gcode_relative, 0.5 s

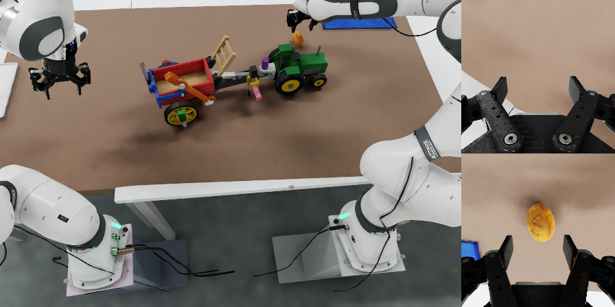R 683 -302 74, 18 1 -98, -9 100 0, 64. L 339 459 184, -9 33 -94, 39 -86 -34, 78. Camera -235 17 914, 44 -3 -90, -6 -100 0

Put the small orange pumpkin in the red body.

T1 G91 G1 X1.0 Y0.3 Z-20.5 A0.2 B0.0 C-0.2 S64.8
T2 G91 G1 X0.0 Y0.0 Z0.0 A0.0 B0.0 C0.0 S78.2
